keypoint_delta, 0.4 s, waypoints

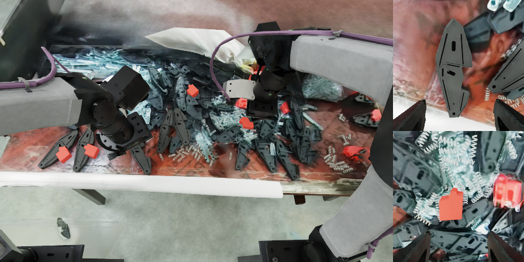R 171 510 360, -4 99 13, 14 -13 98, 51. L -147 536 263, 10 99 14, 87 -15 48, 59. Camera 607, 2 87 50, 100 -3 0

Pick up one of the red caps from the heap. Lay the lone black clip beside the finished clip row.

R497555514510491466510512458 L513554513473515466480491468
